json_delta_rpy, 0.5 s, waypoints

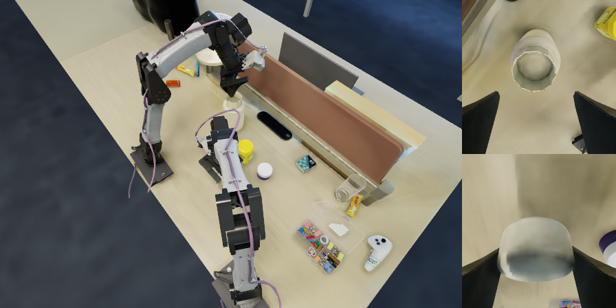R 183 35 98, -2 19 -98, 100 8 0, 75. L 393 257 252, 31 -26 -91, -68 -73 -2, 87. Camera -23 -273 877, 30 41 -86, 79 -61 -1

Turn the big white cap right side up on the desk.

{"right": {"position": {"x": 7.9, "y": -2.1, "z": -50.5}, "rotation": {"roll": -11.4, "pitch": -0.5, "yaw": 1.4}, "grip": 0.38}, "left": {"position": {"x": -1.6, "y": 9.9, "z": -13.8}, "rotation": {"roll": 2.9, "pitch": 0.7, "yaw": -0.3}, "grip": 0.99}}
